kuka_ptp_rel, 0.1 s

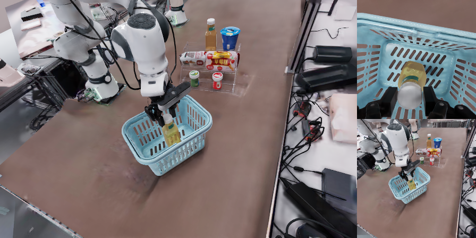R joints -15 14 -6 -111 1 125 1, 567 -212 203, 0 0 -100, -36 -93 0, 38. Camera 878 -606 743, -37 56 -74, 90 42 -13

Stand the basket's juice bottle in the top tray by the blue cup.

GRIP(0.3)
